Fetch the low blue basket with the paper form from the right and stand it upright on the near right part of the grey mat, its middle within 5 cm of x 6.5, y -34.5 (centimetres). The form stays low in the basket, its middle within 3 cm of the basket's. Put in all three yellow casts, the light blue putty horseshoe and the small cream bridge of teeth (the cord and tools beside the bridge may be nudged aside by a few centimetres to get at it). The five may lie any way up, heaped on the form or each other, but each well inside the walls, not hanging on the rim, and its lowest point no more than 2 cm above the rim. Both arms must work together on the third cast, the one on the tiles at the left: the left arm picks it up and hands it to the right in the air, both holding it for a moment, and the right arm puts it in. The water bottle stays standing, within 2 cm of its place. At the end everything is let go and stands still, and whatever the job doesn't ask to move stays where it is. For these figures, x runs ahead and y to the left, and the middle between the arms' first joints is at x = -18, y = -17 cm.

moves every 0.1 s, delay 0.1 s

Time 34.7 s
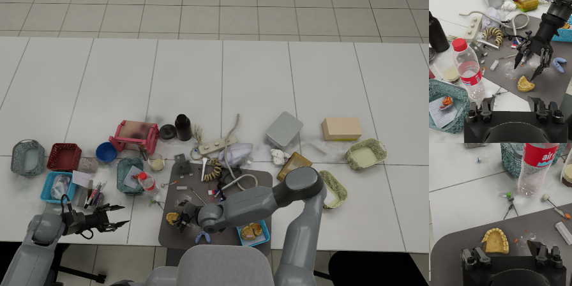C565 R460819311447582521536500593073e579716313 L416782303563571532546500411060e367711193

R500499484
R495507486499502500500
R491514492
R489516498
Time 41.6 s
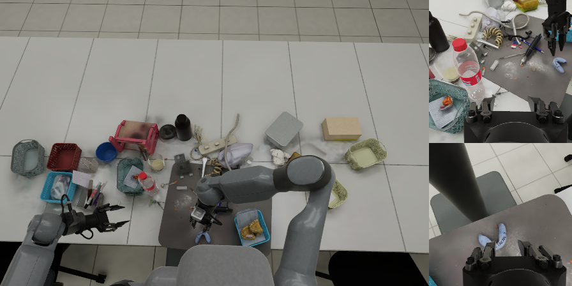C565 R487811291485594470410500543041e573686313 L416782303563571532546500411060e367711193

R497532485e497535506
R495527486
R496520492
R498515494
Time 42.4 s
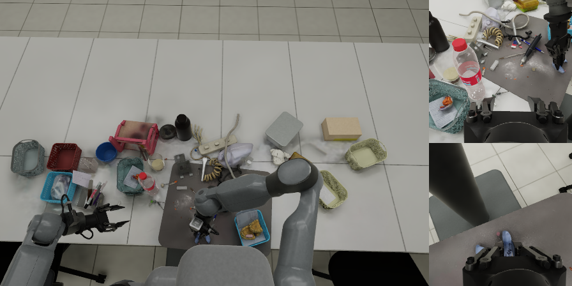C565 R485826285486594469410500544016e571701316 L416782303563571532546500411060e367711193

R501499500500501500484
R501499500500500500484
R500500500
hold
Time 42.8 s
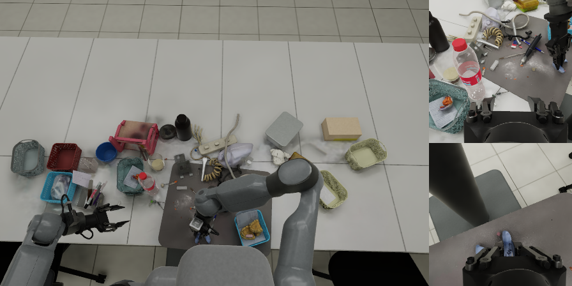C565 R485826285485594469410501544016e572700315 L416782303563571532546500411060e367711193

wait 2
R502487501
R504475501
R506460504500508501490
R508453505500515501490e538481487
R521454508501520501490e555481478
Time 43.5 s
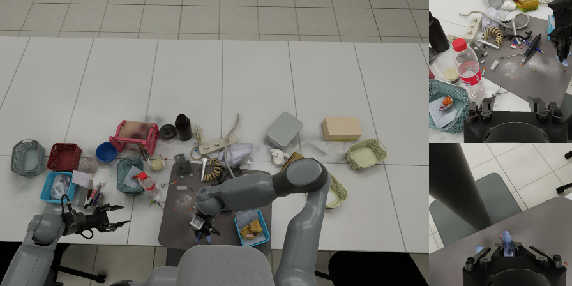C565 R487812284483594470415501553016e581694311 L416782303563571532546500411060e367711193

R531457509501524501490
R545472511500526500490
R552485513500526501490
R557494513500527500490
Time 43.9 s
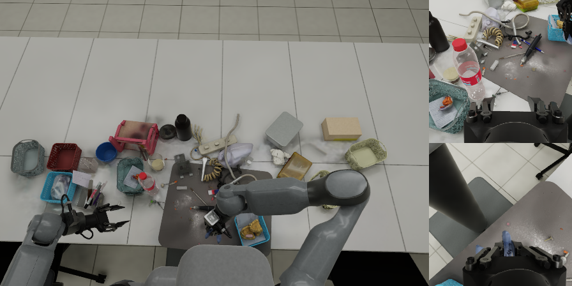C565 R503801288474594478437501578016e604689297 L416782303563571532546500411060e367711193

R557496512500528500490e563496436
R556497512500527501490e556498430
R558497513500527500490
R549510512500524501490
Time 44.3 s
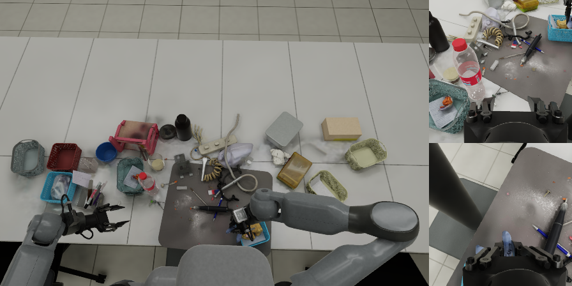C565 R526800292469594489469501595016e626690274 L416782303563571532546500411060e367711193

R539522508500521501490
R522529502499512501490
R508531498499505501490
R501526497e493498516
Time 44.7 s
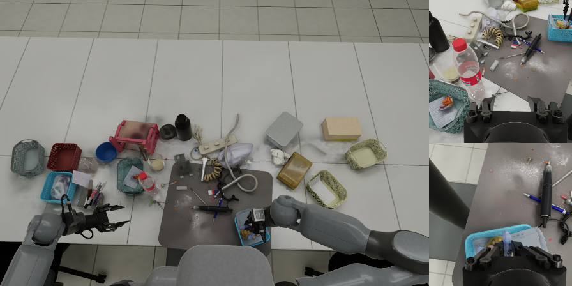C565 R535810295466594496487500599016e634695260 L416782303563571532546500411060e367711193

R499520495e492494519
R501510497499499499514
R501504499500499499511
R500502499500500499509
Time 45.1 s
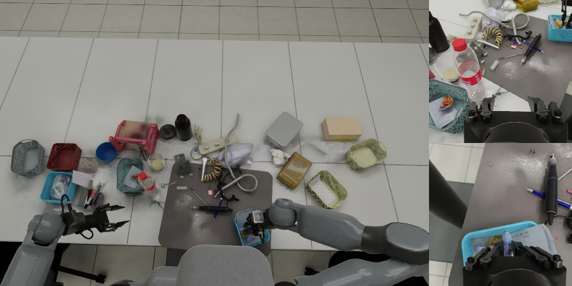C565 R535814294466594495487501599021e632695264 L416782303563571532546500411060e367711193

hold
hold
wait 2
R502487500
R503473501
